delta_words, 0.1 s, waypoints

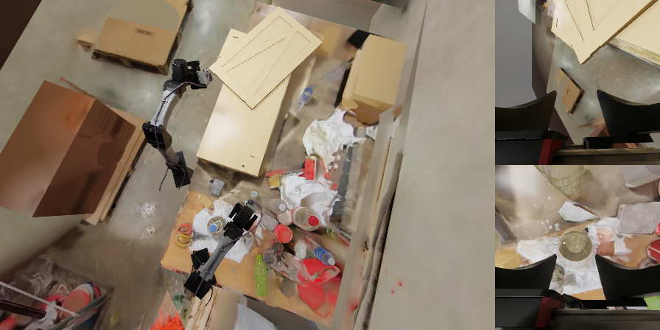R -31 1152 -114, 21 93 29, 82 -1 -58, 84. L -282 983 692, 44 55 71, 18 72 -67, 87. Camera 1239, 0 99 16, 100 0 0

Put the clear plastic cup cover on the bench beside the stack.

R right 10 up 50 away 10 tipaway 3 tipright 1 close 11 L away 1 tipaway 0
